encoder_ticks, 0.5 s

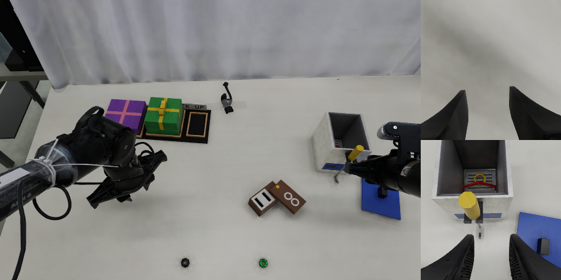R joints -1 85 -46 -8 20 11, 362 -310 149, 59 -5 -81, -8 -100 0, 29. L joints -21 101 -65 4 58 -67, 308 190 103, 4 5 -100, 68 -74 -1, 31. Camera 75 18 655, 56 3 -83, 5 -100 0
2039,3010,1529,1960,2277,2174,29,1807,3203,1306,2089,2703,1290,31

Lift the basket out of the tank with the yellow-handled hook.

2079,3015,1499,1904,2260,2241,30,1807,3203,1306,2089,2703,1290,31
